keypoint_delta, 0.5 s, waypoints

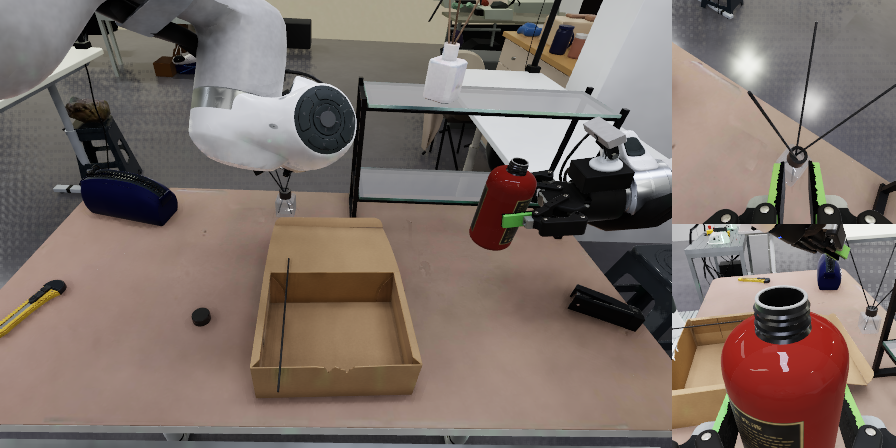R 279 334 476, -97 24 8, 9 0 100, 70. L -93 338 626, -28 54 79, 83 -28 48, 20. Camera 554, 3 62 78, 100 -4 0

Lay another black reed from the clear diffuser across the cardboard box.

R500500500504500540497499460 L460551550497500499513509498
